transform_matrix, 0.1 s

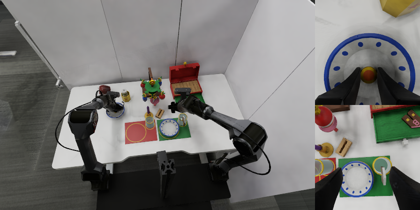R 305 -130 193, 47 8 -88, 0 -100 -8, 70. L 424 263 24, 25 -6 -97, -23 -97 0, 24. Camera -181 10 975, 55 -2 -84, -7 -100 -1
right matrix: 0.882 0.003 0.472 0.305 -0.037 -0.996 0.076 -0.130 0.471 -0.084 -0.878 0.193; gripper: 0.070
left matrix: 0.941 -0.227 0.252 0.424 -0.219 -0.974 -0.060 0.263 0.259 0.002 -0.966 0.024; gripper: 0.024

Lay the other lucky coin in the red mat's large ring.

right matrix: 0.881 0.003 0.473 0.305 -0.037 -0.996 0.075 -0.131 0.472 -0.084 -0.878 0.193; gripper: 0.071
left matrix: 0.941 -0.228 0.250 0.421 -0.220 -0.974 -0.060 0.262 0.257 0.001 -0.966 0.042; gripper: 0.000
